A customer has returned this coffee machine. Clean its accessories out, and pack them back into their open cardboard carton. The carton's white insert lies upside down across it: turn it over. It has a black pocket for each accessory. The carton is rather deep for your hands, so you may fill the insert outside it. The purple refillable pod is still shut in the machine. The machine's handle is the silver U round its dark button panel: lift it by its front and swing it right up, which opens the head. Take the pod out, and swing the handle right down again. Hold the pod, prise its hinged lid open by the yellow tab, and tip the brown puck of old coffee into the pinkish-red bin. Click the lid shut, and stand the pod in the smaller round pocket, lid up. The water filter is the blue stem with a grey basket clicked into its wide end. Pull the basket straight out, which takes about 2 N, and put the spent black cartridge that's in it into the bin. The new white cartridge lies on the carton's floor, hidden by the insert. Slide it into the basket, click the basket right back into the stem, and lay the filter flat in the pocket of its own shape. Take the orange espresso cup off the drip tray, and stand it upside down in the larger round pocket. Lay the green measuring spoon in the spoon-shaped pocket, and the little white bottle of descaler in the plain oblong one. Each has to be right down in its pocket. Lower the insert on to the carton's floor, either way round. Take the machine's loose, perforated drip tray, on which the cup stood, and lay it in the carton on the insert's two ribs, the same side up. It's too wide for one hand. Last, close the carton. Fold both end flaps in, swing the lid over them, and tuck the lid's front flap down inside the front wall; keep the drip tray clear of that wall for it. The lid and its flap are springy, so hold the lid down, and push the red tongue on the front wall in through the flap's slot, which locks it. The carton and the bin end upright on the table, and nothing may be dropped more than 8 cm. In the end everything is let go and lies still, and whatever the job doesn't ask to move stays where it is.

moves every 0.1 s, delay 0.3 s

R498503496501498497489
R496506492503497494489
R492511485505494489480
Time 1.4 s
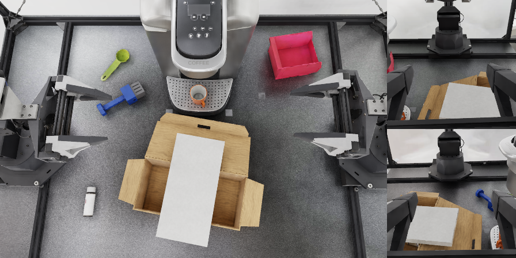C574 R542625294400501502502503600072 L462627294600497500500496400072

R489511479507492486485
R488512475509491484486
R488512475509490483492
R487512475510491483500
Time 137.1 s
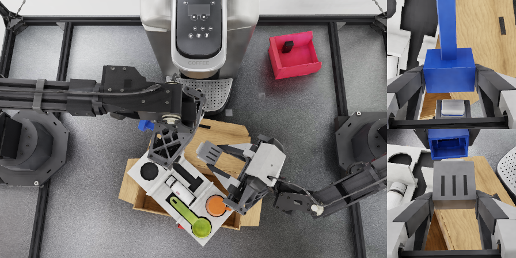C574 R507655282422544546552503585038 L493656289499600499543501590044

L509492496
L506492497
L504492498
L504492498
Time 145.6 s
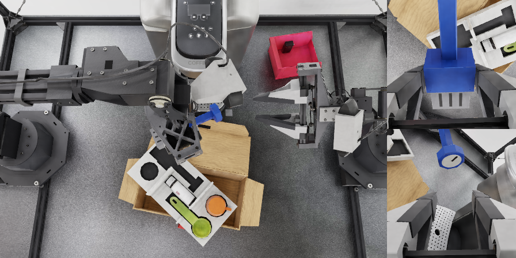C574 R527635301403524508489430571033 L490641291500600500524500403044

R488502515517505504500 L498510494501541500490
R487502513517505503500 L495517490500520499490
R486502511516505502500 L491527484499513498490
R486501508515505501500 L489531480499513498490
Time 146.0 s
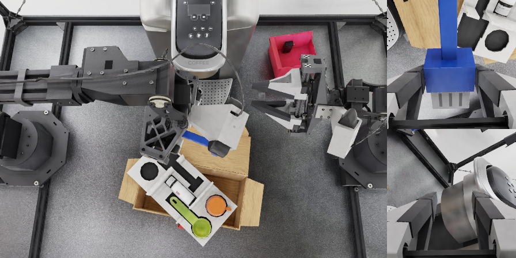C574 R525631306402512515498414550033 L490642292500600501455500411044

R488499504510504502500 L490526482499511498490
R489499503508504501500 L492524485499509498490
R490499503508504500500 L493522489500508498490
R491500503507504500500 L494521490500507499490
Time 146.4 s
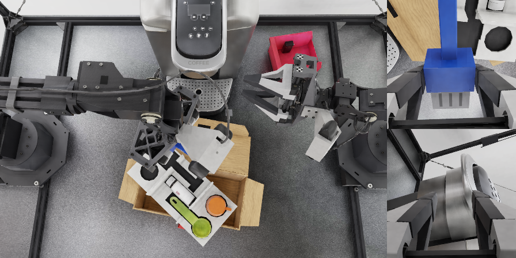C574 R521632310403507522500405530033 L487650287502600500443501418044

R492500502506503501500 L495519491500506499490
R493501501503502500500 L496514492500505500490
R493501501504503500500 L498512494500504500490
R493502501505504500500 L498512495499503500490
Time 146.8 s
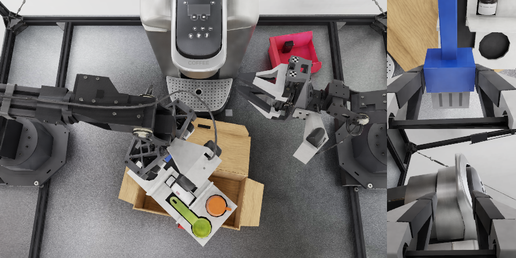C574 R518631312404504527501402519033 L485657285505600499438503422044

R492501500506503500500 L498513496499503500490
R492500501506503499500 L498512496499503500490
R494501501504503499500 L498509496
R494501501504503500500 L498507496
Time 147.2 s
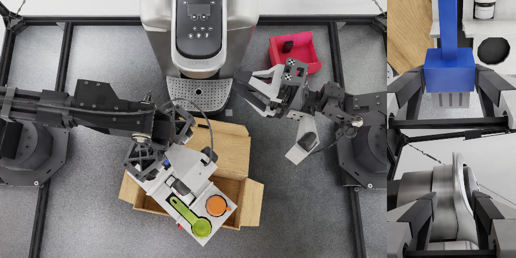C574 R517631313405502530501401510033 L485660284505600499435503424044

R493501501505503500500 L499504497
R494501500503502500500 L499503497
R496501499 L498503497
R498501499 L498503497
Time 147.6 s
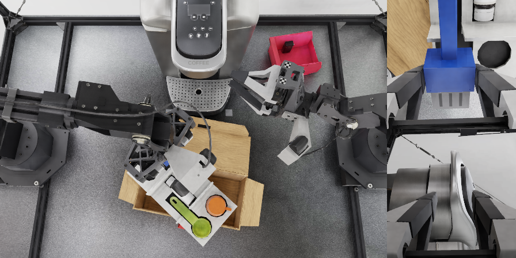C574 R515631314406501534500400502033 L485661284506600499435503424044

R498502499 L499503497
R498502498 L499502497
R498502499 L500502498
R498501499 L500501499
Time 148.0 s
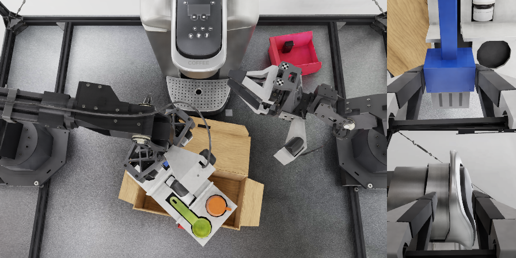C574 R515631314406501534500400501033 L485662284506600498434502425044

hold
hold
hold
hold
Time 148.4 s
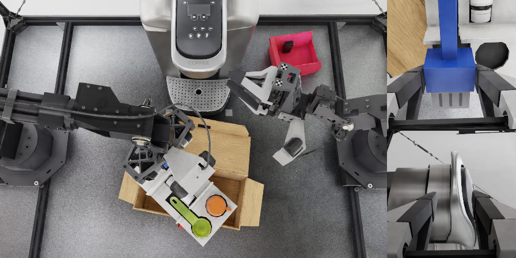C574 R514631314406501535500400501033 L485662283506600498434502425044

R490499502500501501500 L499501499
R480499505 L498501498
R474498507500502501500 L498500498
R472497510
R476498511
R479499513
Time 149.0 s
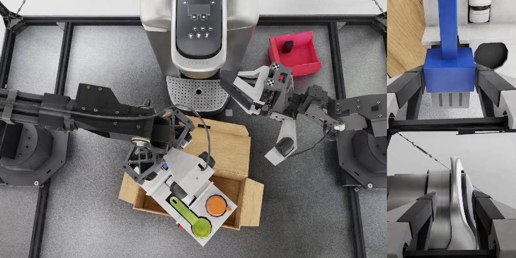C574 R508631314406500535500400501033 L484663283505600498433502425044

R488499509
R496498507
R500494505497501501500
R501491505493501502500
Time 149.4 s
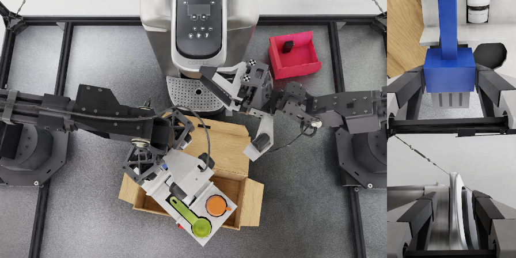C574 R500631316407500536501400501033 L484663283505600498433502425044

R502483507488500503500
R503476507483500503500
R504471511481500504500
R504471511479500504500
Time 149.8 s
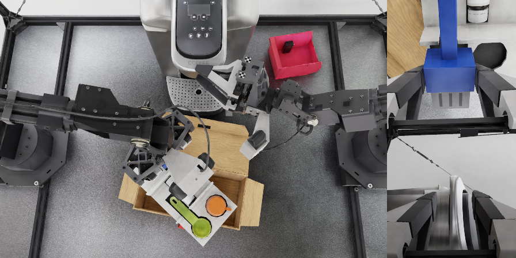C574 R499630316406502535501400509033 L484662283505600498433502425044

R505471514479501504500
R505470516479501504500
R505470519478501505500
R505471521478501505500
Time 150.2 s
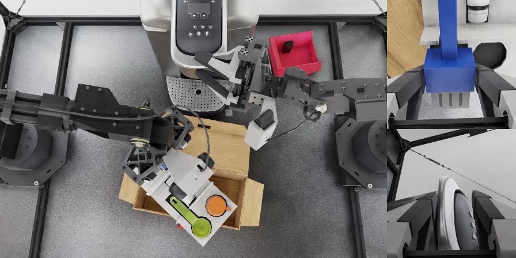C574 R499623318406509533503406533033 L484662283505600498434502425044

R506473523479502504500
R506474523480502504500
R506474524479502504500
R506475525479502503500
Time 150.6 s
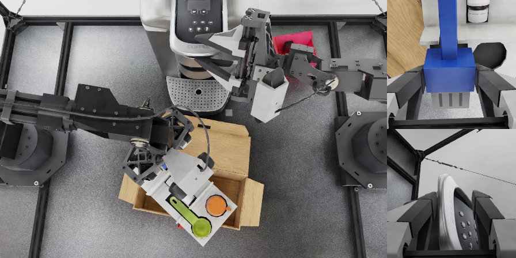C574 R499615323406514530506419558033 L484662283505600498434502425044

R506476527479502503500
R506479527479502502500
R505483527480502500500
R504487528479501500500
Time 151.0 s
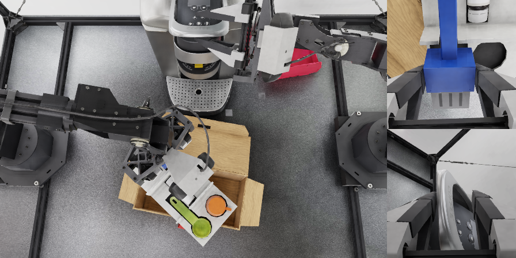C574 R500608330406519527509438578033 L484662283505600498434502425044

R504489529480501500500
R504490530479501500500
R504492530478500500500
R504494529478500500500
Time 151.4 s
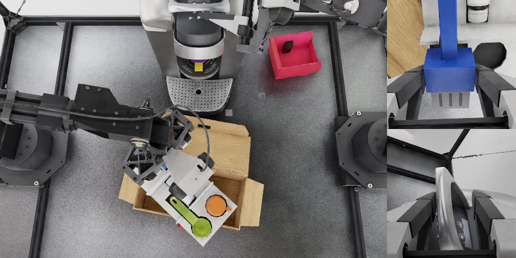C574 R500604338406526522510460591033 L484662283505600498434502425044

R505495528479499501500
R504497527479498501500
R504499526480498501500
R505499522482498501500
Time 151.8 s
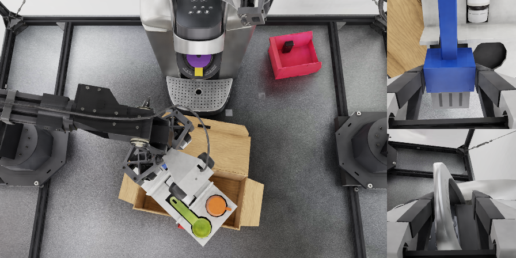C574 R500602348406532514510486599033 L484662283505600498434502425044

R504498517486498501500
R504497513489497501500
R504496510491497502500
R504496509492498502500
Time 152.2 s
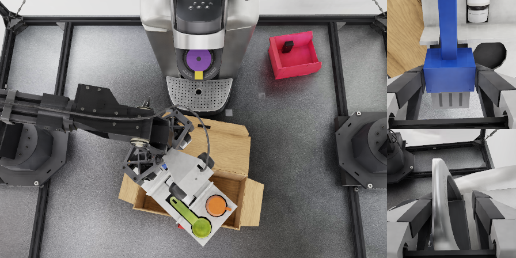C574 R501604356406534504508509599033 L484662283505600498434502425044

R504497509493499501500
R504495507495499501500
R504496507495499501500
R505495508495498502500
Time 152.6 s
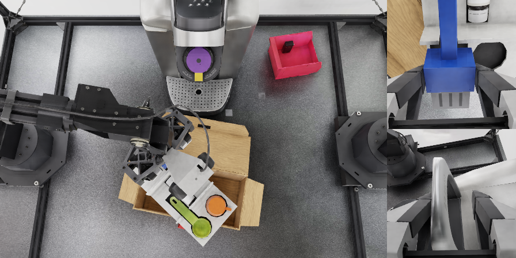C574 R500605359406534498505520598033 L484662283505600498434502425044

R505495506496499502500
R505494504
R504492502
R504493500
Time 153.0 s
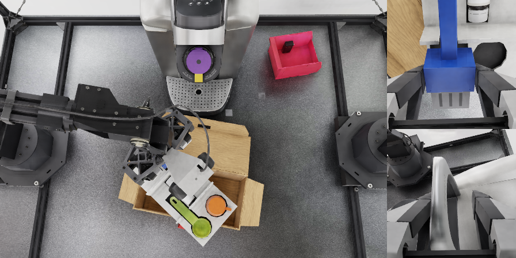C574 R501606361406534494504527596033 L484662283505600498434502425044

R504493500
R504493500
R504493500
R504494500
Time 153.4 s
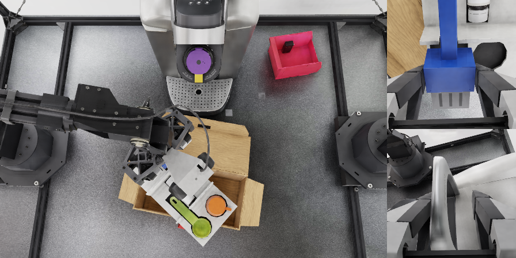C574 R501606362406534494504528596033 L484662283505600498434502425044

R503494499
R502495499
R501496499
R500497498
